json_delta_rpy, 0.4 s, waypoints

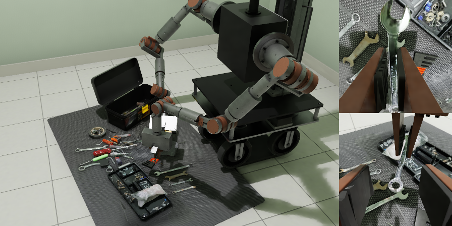R 399 -7 172, 37 79 -50, 91 -42 1, 40. L 446 58 151, 0 0 -100, 77 -64 0, 8. Camera 871 1412 1381, -28 -78 -56, -94 34 0

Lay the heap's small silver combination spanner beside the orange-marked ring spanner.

{"right": {"position": {"x": 0.7, "y": -83.5, "z": 39.7}, "rotation": {"roll": 0.0, "pitch": -0.4, "yaw": -0.1}}, "left": {"position": {"x": -12.9, "y": 43.5, "z": -30.7}, "rotation": {"roll": 0.3, "pitch": 0.1, "yaw": -7.6}, "grip": 0.00}}
